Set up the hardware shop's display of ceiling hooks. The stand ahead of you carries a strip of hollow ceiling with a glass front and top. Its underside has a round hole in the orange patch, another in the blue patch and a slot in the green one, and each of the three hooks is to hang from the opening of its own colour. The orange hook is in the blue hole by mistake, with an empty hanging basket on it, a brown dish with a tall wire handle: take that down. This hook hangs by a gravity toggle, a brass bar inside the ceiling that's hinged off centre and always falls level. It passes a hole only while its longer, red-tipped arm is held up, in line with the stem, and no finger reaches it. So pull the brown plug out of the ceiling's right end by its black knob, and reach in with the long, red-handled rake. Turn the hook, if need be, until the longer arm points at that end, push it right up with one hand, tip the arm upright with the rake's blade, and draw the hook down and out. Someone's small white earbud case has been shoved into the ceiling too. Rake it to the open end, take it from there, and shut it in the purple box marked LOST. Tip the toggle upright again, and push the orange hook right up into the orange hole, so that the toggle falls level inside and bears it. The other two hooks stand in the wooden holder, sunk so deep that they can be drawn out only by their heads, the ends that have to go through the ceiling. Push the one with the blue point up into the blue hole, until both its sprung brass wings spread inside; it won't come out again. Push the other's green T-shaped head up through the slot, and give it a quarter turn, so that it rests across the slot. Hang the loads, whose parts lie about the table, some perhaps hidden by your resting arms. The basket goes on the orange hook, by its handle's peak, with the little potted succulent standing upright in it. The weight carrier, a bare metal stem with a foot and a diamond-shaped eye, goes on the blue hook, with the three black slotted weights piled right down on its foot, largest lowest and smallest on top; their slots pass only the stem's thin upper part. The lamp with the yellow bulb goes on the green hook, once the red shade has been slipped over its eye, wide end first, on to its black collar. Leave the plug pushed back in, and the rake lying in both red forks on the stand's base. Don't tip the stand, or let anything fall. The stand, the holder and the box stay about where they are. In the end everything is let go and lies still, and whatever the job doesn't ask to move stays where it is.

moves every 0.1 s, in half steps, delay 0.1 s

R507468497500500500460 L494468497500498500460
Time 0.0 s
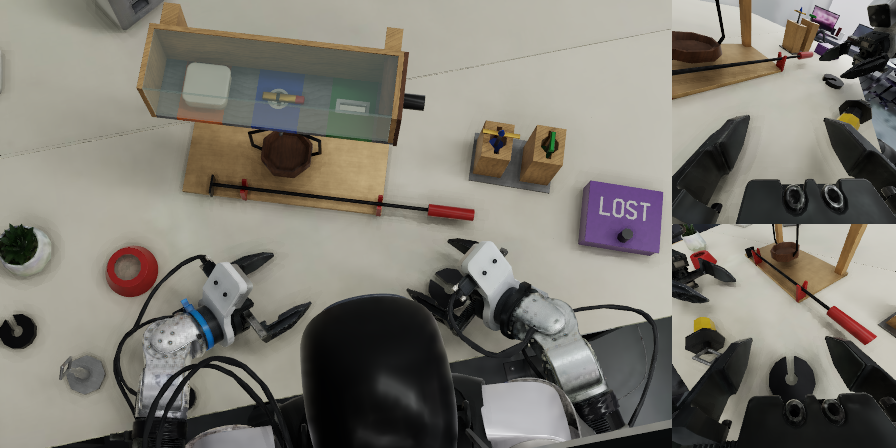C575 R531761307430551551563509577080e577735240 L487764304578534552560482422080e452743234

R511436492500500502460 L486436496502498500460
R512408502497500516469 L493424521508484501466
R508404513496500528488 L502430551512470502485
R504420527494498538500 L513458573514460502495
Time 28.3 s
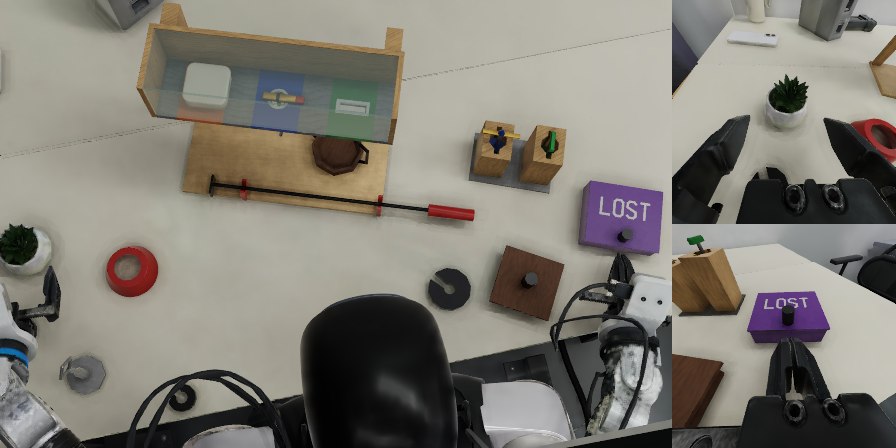C575 R593764311512537592599502486000e566737229 L401757306486546587599501515079e442735236

R501494518 L495528542
R500478514496500499500 L495528542
R497464518 L493528541
R498450524493500503500 L496520526
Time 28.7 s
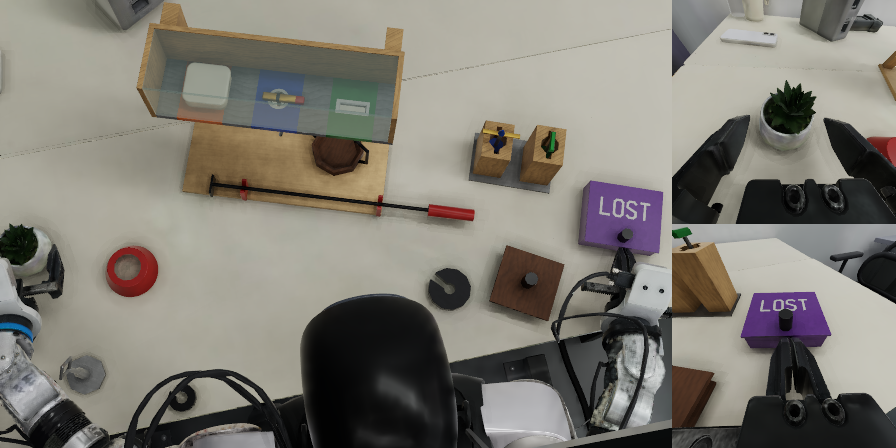C575 R594763313513540591599501485000e568737232 L400761314486546588599500516079e441735244

R500444528491500505500 L498512510
R499440534487498504500 L502504502
R499444534487500506500 L501498504
R500448538487500506500 L501498504
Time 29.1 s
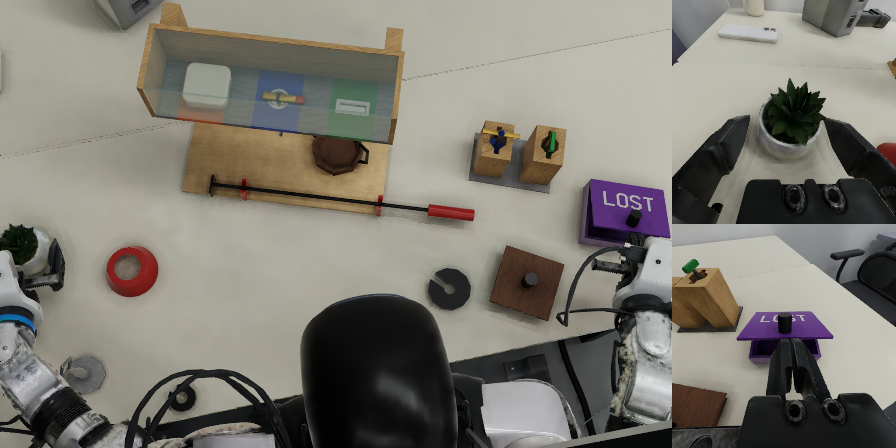C575 R595755318513546588599500485000e574734235 L399764316485547587599501516079e441735247

R502454541487500506500 L501498504
R505462547487500504500 L501498504
R510472550485500506500 L501496506
R512482551485502506500 L503496507
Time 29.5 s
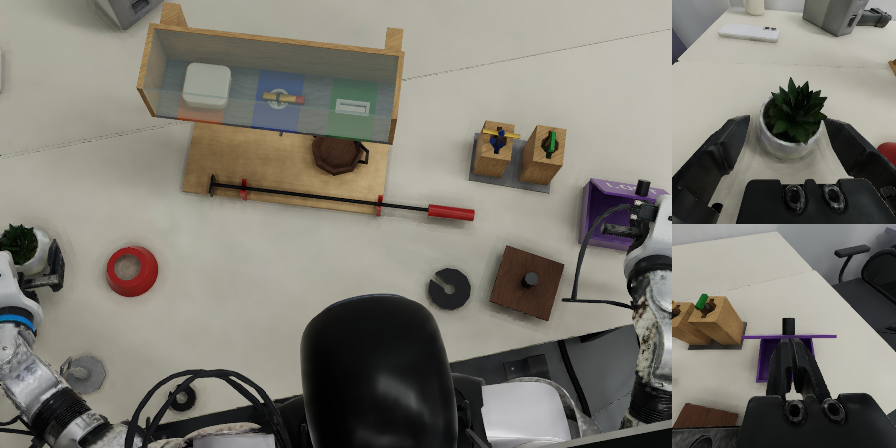C575 R596746326512553584599500486000e582731245 L399764316485547587599501517079e441735247

R512486551485502506500 L503496507
R503482517489502504500 L503496507
R498476488493500503500 L503496505
R492468472 L503498505
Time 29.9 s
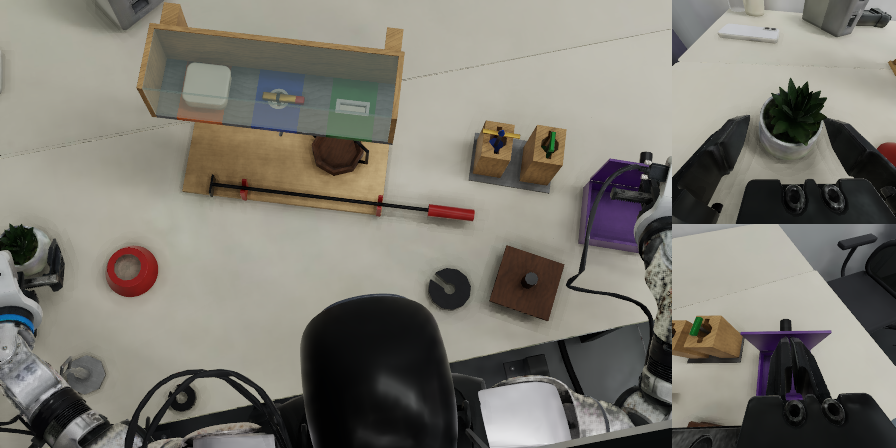C575 R598744332511560579599501485000e586727255 L399764316485547587599501517079e441735247

R490468484 L503496507
R491470491 L503498505
R493474491 L503498505
R496476489 L503496505
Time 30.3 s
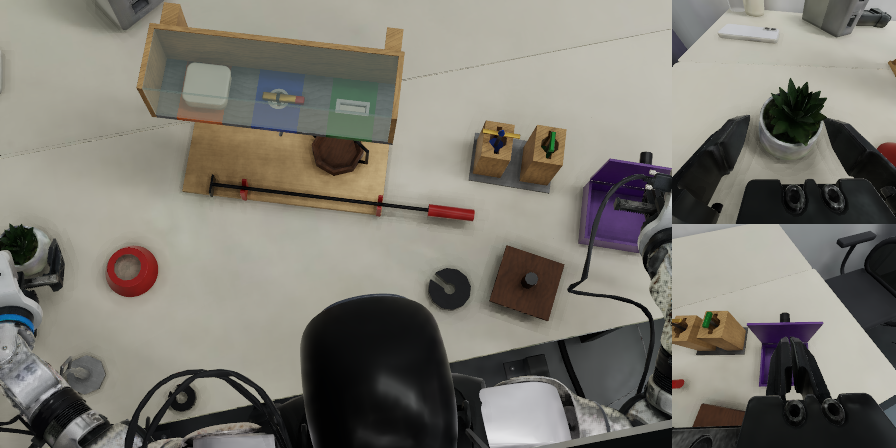C575 R597740328511560579599501485000e586727253 L399764316485547587599501516079e441735247

R495476491 L503498505
R495478493 L503498505
R493478493 L501498504
R493478493 L501498504
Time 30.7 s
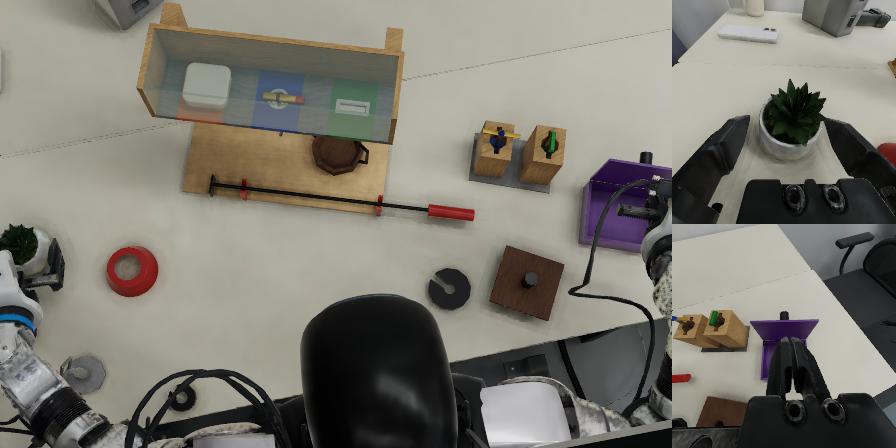C575 R597738325511560579599502485000e587726252 L399764316485547587599501516079e441735247

R495482495 L501498504
R496488499e505488495 L503496507
R498490502e505488495 L503496507
R497490506 L501496504
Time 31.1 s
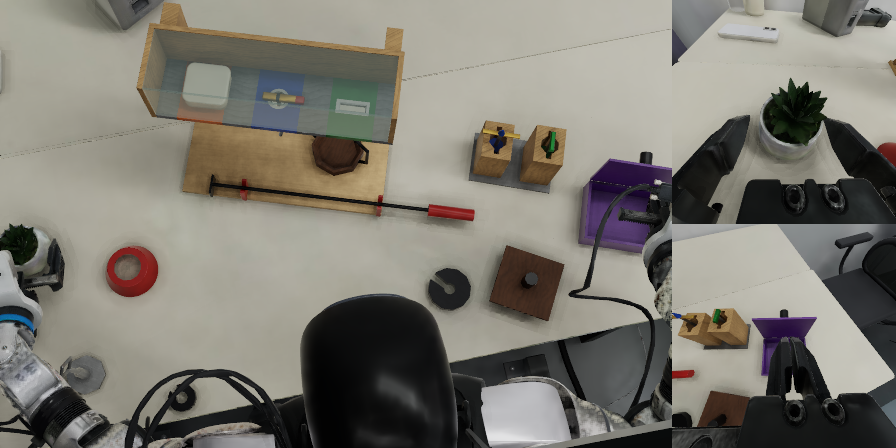C575 R596737324511560579599501485000e587726251 L399764316485547587599501516079e441735247

R495492507 L503496505
R497494506 L501496504
R497494506 L501496504
R497492506 L501498504
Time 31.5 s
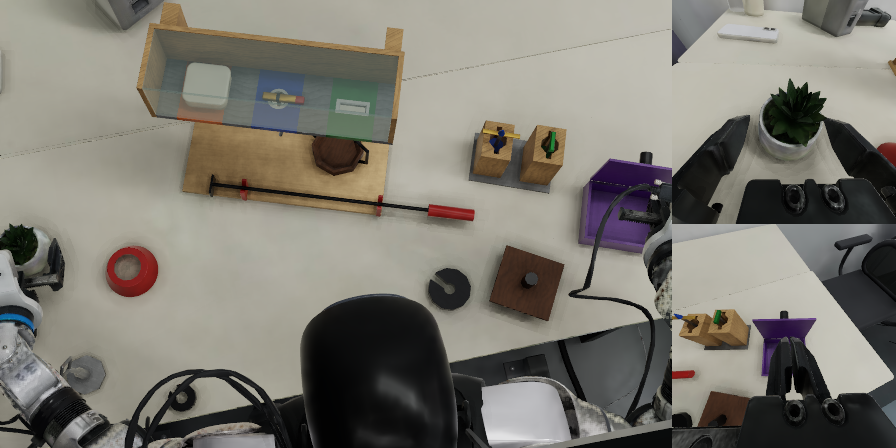C575 R596736324511560579599501485000e587725250 L399764316485547587599501516079e441735247

R497494506 L501498504
R497494506 L501498504
R497494506 L501496504
R497494506 L501498504
R497492506 L501498504
R497494506 L501498504
R497492506 L501496504
R484496501505490493534 L503496505502502500460
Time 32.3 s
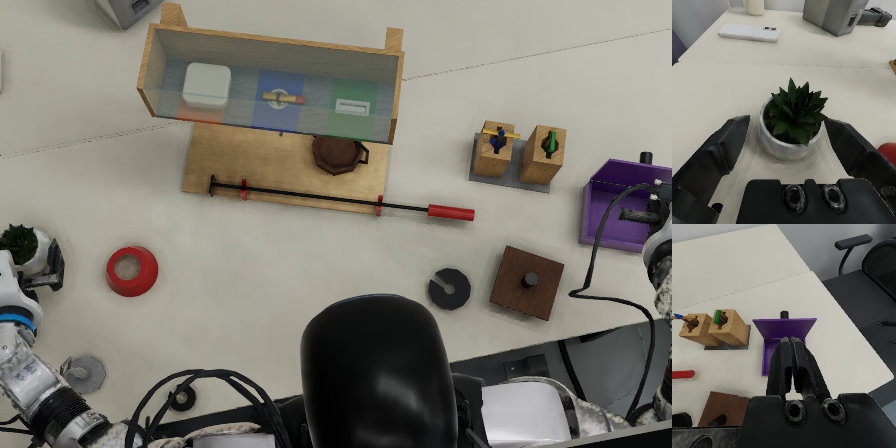C575 R596736324511560579599501485000e587725249 L399764316485547587599501516079e441735247

R470498499510482487534 L502498502502502500460
R458500497516472478524 L502498502502502500460
R454498499518468475506 L502498502500502500460
R449496500519466473500 L502498502500502500460
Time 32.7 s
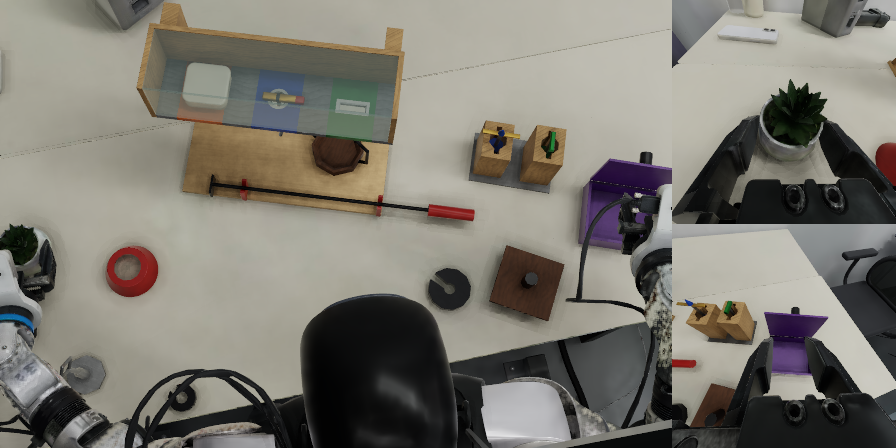C575 R591738322507556583600495496032e586726245 L399764316485547587599501516058e441735247

R447496500521466473500 L502498502500502500460
R447498500521464473500 L502498502
R448500498521464471500 L502498502
R446500497519464471500 L501498504
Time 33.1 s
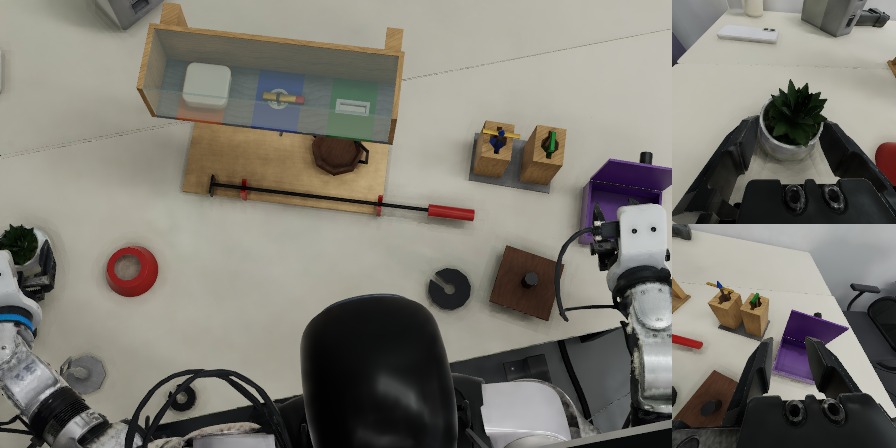C575 R583739321498547588597479514033e583726237 L399764316486547587599501515058e441735247

R444504497517466470500 L501498504
R443508499517466468500
R444512497515466468500
R442516497513466468500
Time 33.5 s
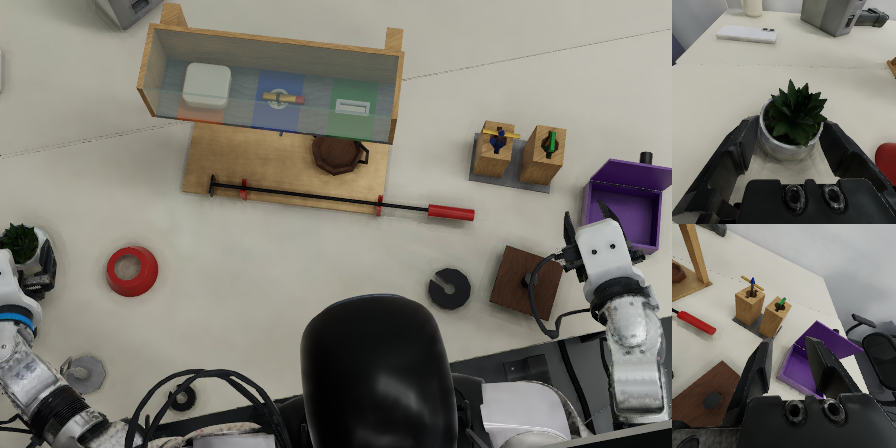C575 R574741320488541591587461529033e581726233 L399764316486547587599501515058e441735248

R442520497511468467500
R442524497512470465500
R444528497512470465500
R446530497510472463500
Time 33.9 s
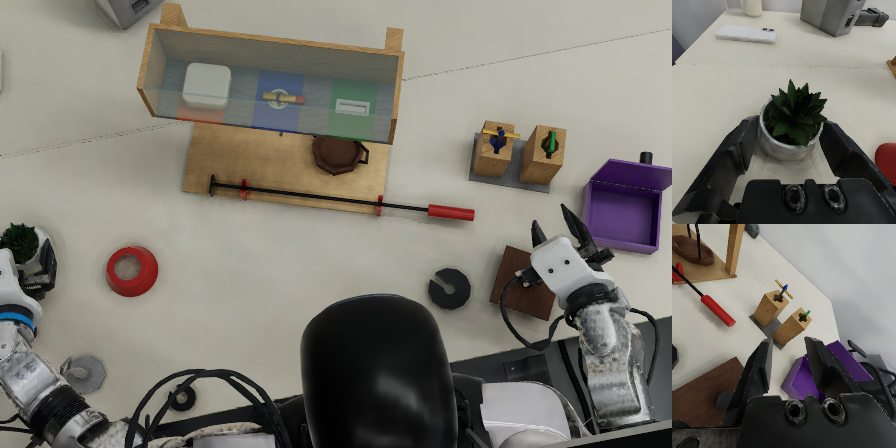C575 R565744319479538590571443541033e580725232 L399764316486547587599501515058e441735248

R446532497508472463500
R445530499508474463500
R447530500506474464500
R452532498504474462500
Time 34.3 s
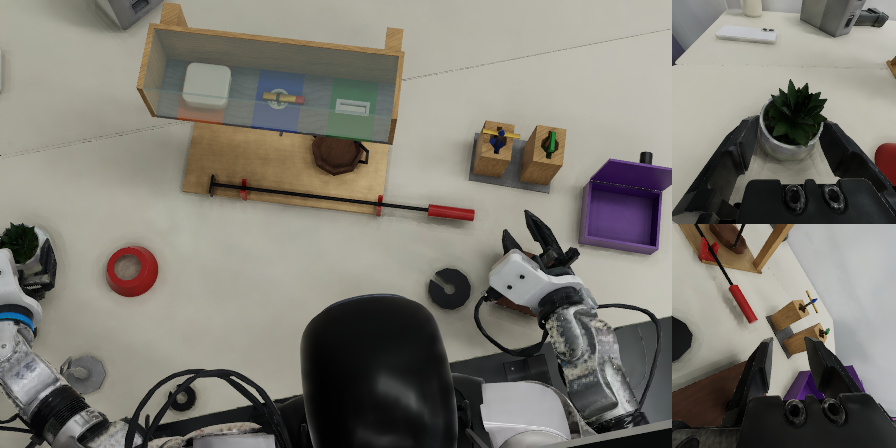C575 R556750318473540588550428548033e582725234 L399763316486547587599501515058e441735248

R454530499504476464500
R468518499504484474500
R472516500503488478500
R476514500503488480500
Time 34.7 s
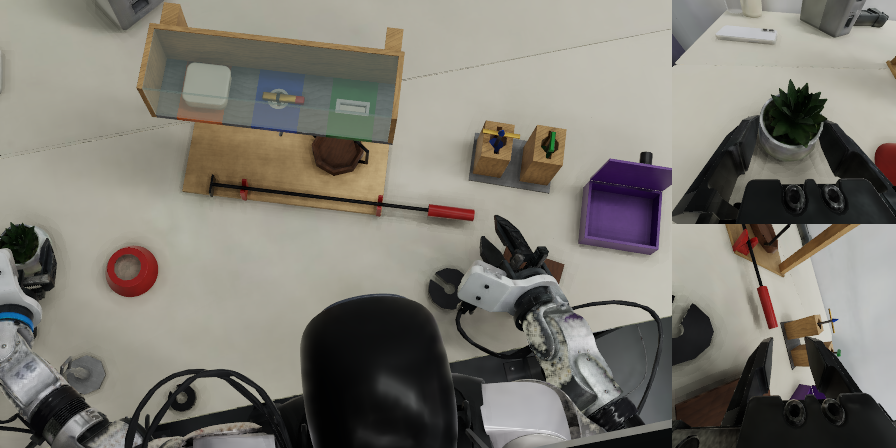C575 R549755317471544585529420552033e584726239 L399763316486547587599501515058e441735248

R473512502503488480500
R478512500501490482500
R484506501502494490500
R486504502502492490500
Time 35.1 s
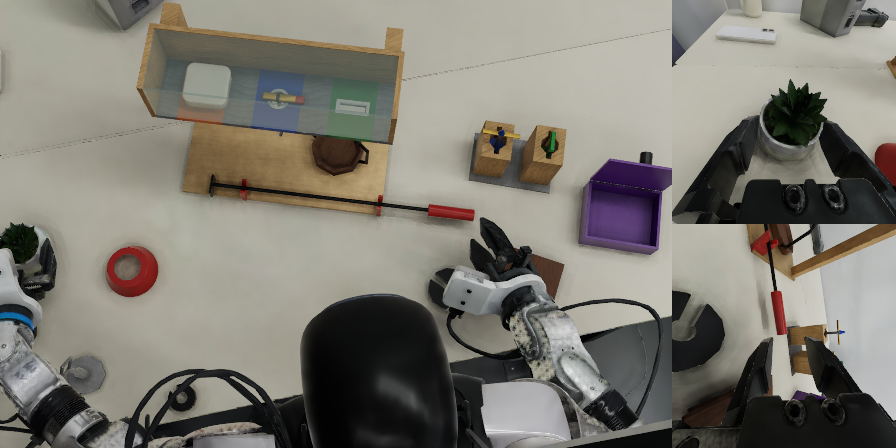C575 R546758317471547583517417553033e584727242 L399763316486547587599501515058e441735248

R486504502502492490500
R483506503502492486500
R484508501502492486500
R486504502502494490500
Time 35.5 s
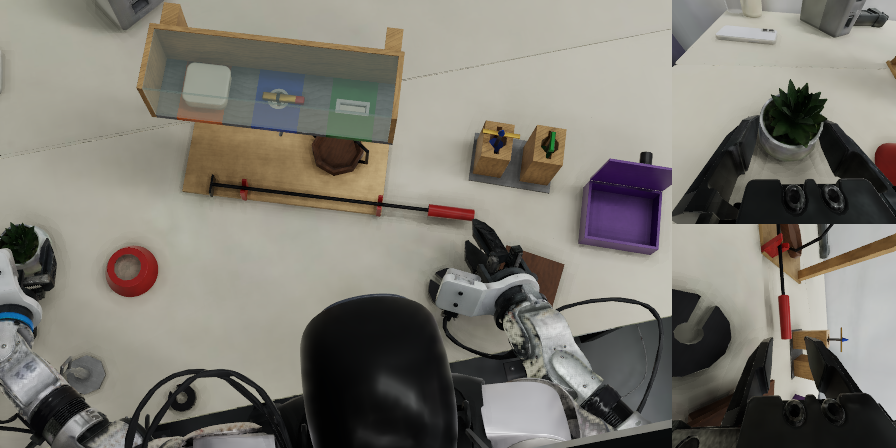C575 R544760317471549582510416554033e584727244 L399763316486547587599501515058e441735248

R490500500503496496500
R493496503
R493494503
R495494503
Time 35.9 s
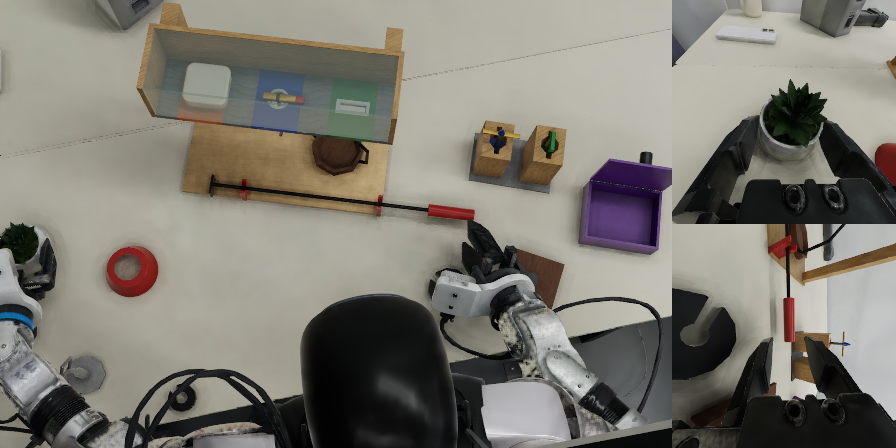C575 R543761317471550582507416554033e584728245 L399763316486547587599501515058e441735248

R495494503
R495496503
R495496503
R495496503
R495496503
R495496503
R497496504
R497496504
R500496502
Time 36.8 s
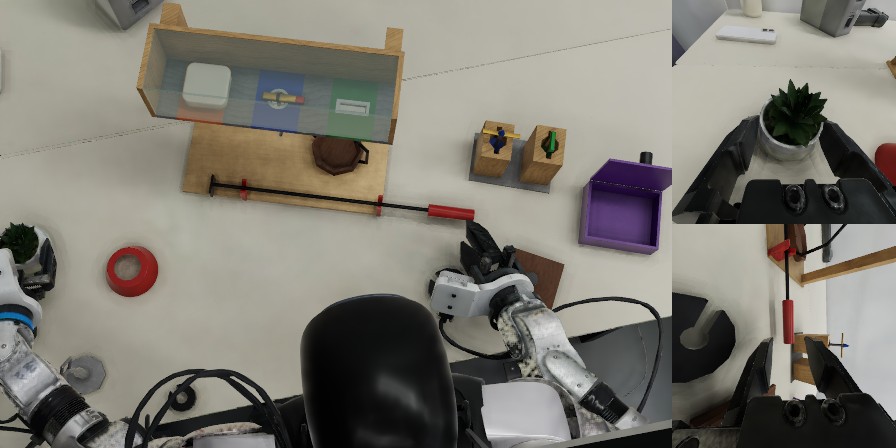C575 R543760317470549582507416553033e584728245 L399763316486547587599501515058e441735248

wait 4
R494504513 L500472498
R490512527 L502444498
R489522533 L528434504500504498490
R491528529 L555442511503510496490
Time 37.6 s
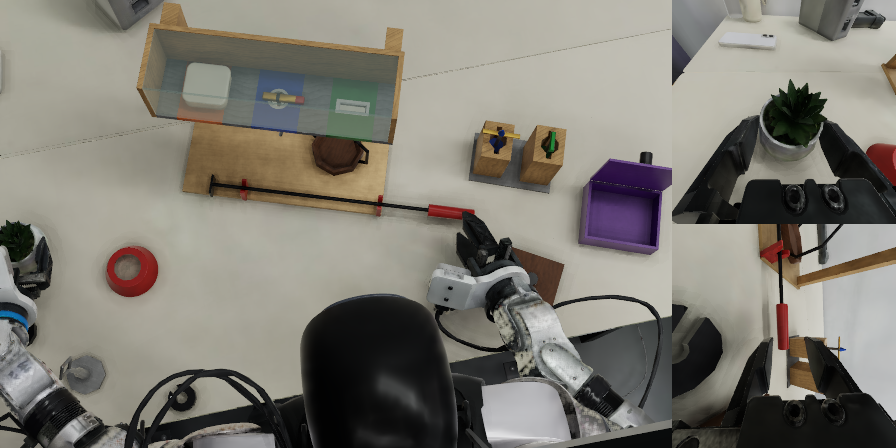C575 R541760321470547583507415551033e583730247 L400758316486547587599503514058e440734246

R495522519 L551466510501510496490
R494520515 L559482511502510498490
R494518515 L567496511500512498490
R493518521 L585500514500516498490
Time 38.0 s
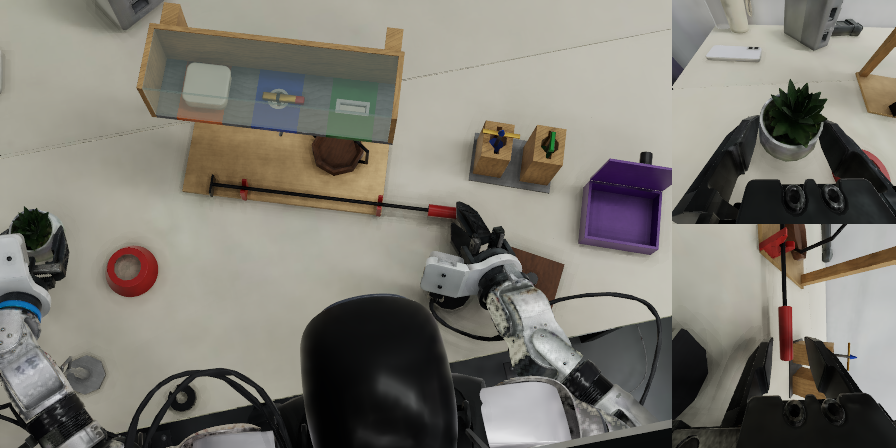C575 R540763325470548582507415552033e582733251 L409752318492547588600503508058e440734242

R496514514 L559500509500512498490
R497508506 L561504510501512496490
R496504499 L567504511498512498490
R496502501 L587504512499516496490
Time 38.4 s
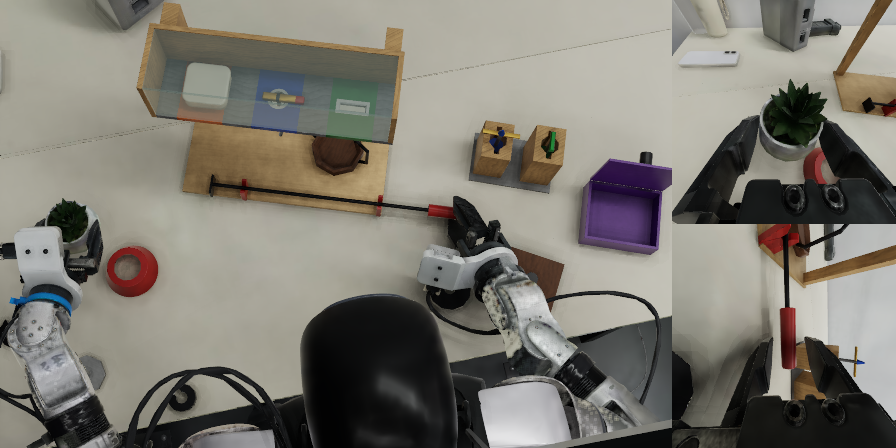C575 R540765327471549582507415553033e581734254 L420751321499546589600503499058e442736241

L562504508498512498490
L562506508499512496490
L567506509498512498490
L585504514499516496490
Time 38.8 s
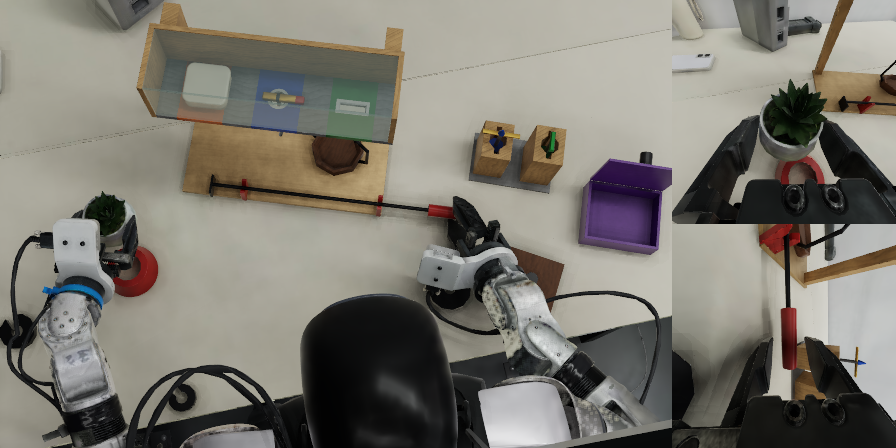C575 R540765327471549582507415553033e581734254 L432751323507547588600503491058e444738241

L561502510500512498490
L563504510501512496490
L571504511499514496490
L587504514499518496490
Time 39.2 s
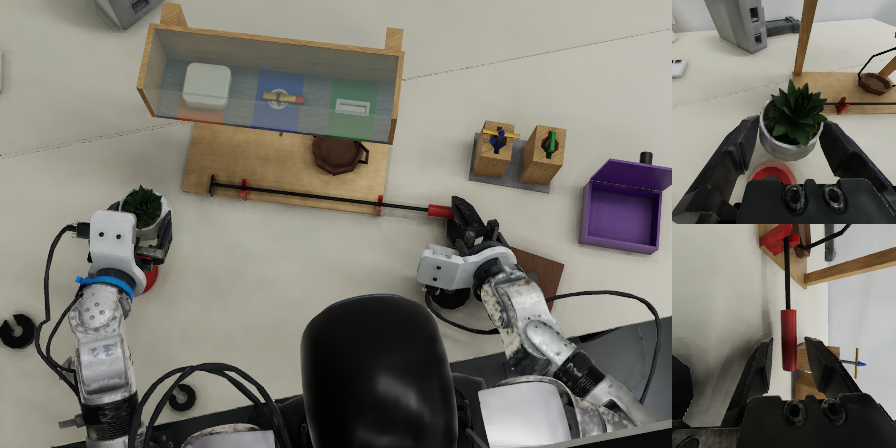C575 R539765327470549582506415553033e581734254 L443751325514547587598503483058e445739242

L562504508498512498490
L564506508498512498490
L571504511498514498490
L589502514498518498490
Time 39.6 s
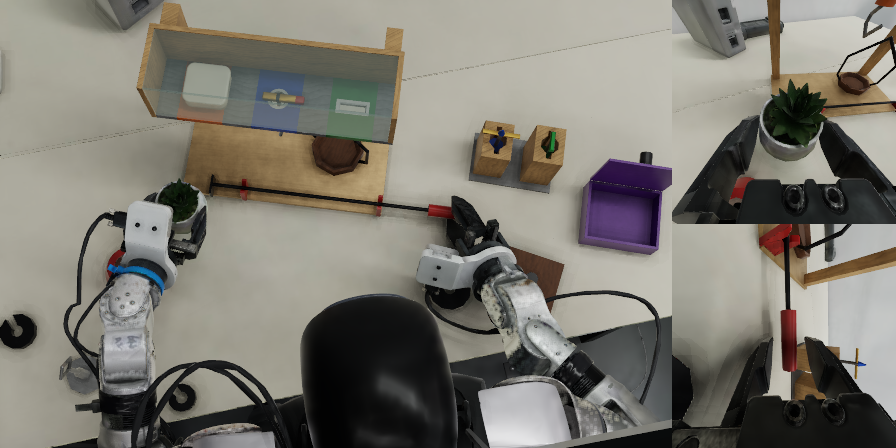C575 R539765327470549582506415553033e581734254 L454751327521547586597503474058e447741245

L562506508498512498490
L564506506498512498490
L571506509498514498490
L589502514498518498490
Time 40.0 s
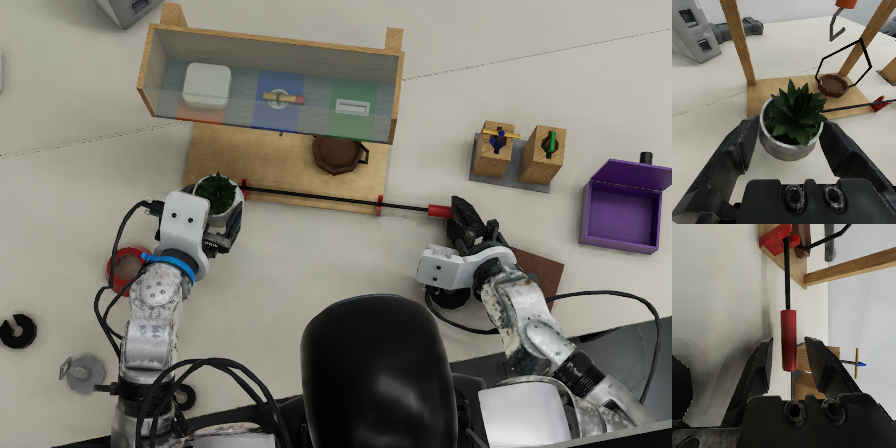C575 R539765327470549582506415553033e581734254 L466751329529547584594502466058e449742249

L562504508498512500490
L562506508498512500490
L564506508498512500490
L571502511500514498490
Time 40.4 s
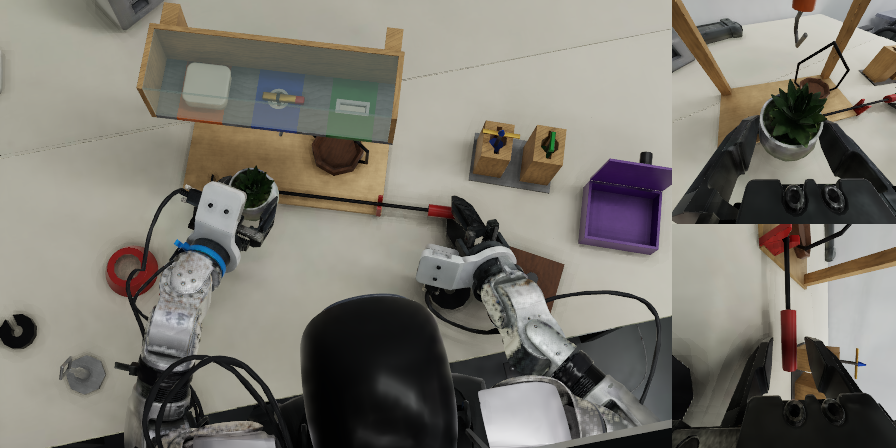C575 R539765327470549582506415553033e581734254 L477751331536547581591502458058e451743254

L560508508498510500490
L542506505498508500490
L536504504498506500490
L532504505498506500490
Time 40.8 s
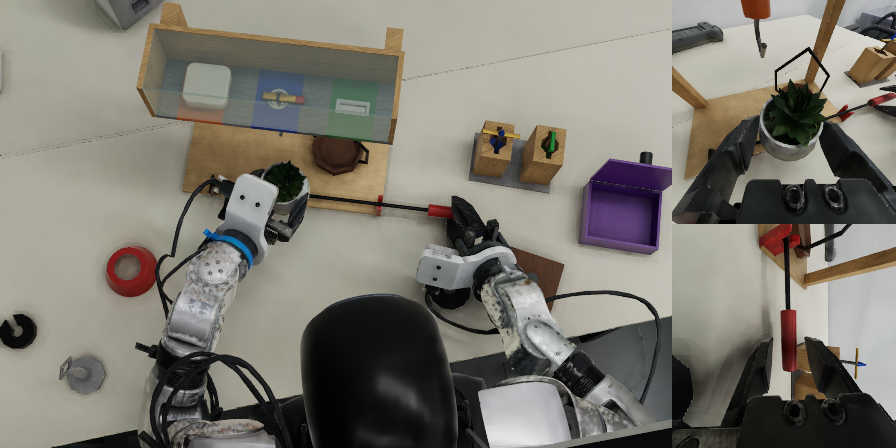C575 R539765327470549582506415553033e581734254 L486751333541547578588502453058e454744258

L532502505
L528502504498504498490
L526502502500504498490
L524502504500504498490
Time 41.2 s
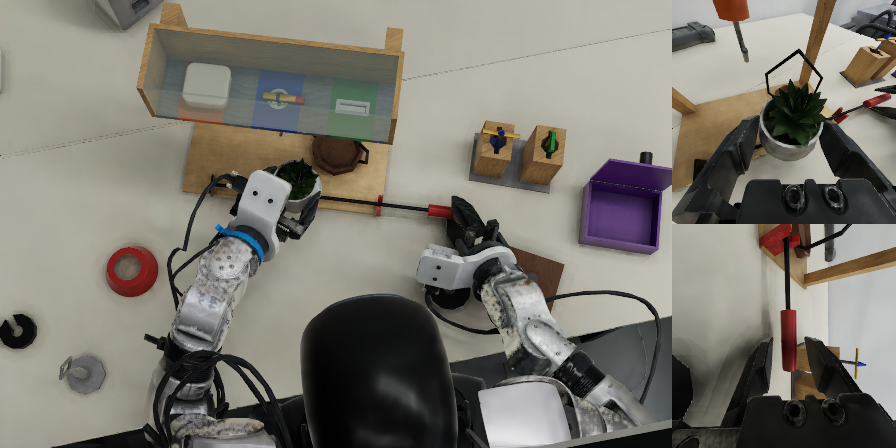C575 R539765327470549582506415553033e581734254 L490751333543547577587502451058e456744260

L526500504500506498490
L526498504
L520498503
L514498502
